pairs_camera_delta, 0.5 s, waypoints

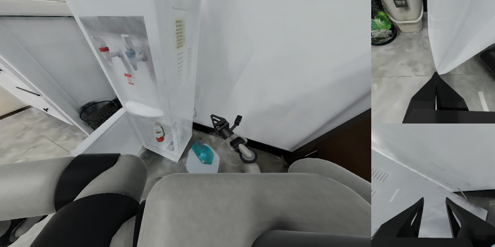R 155 -28 582, -47 -72 51, 35 38 86, 49. L -448 276 528, 40 -5 92, 89 25 -38, 0. Base. Camera 743, -1 -70 -72

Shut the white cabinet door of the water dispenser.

R: rotation rx=-0.1 ry=+0.0 rz=-0.1 grip=+1 | L: position x=+10 y=-39 z=+36 rotation rx=-0.1 ry=+2.0 rz=-8.1 | base forward=+0 left=+0 turn_left=+0.0
